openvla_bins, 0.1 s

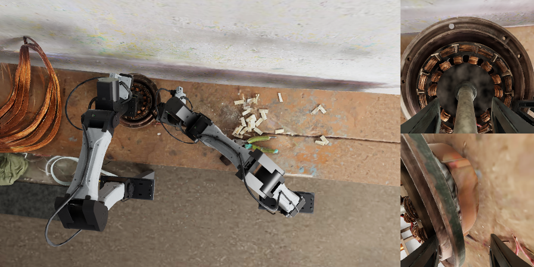R -158 -78 1061, -72 -19 66, 62 24 75, 50. L -251 -121 986, 8 -36 93, 99 15 -3, 50. Camera 1110, -1 -4 -100

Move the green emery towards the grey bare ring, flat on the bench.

136 131 123 128 130 125 128 129 134 118 129 126 136 150
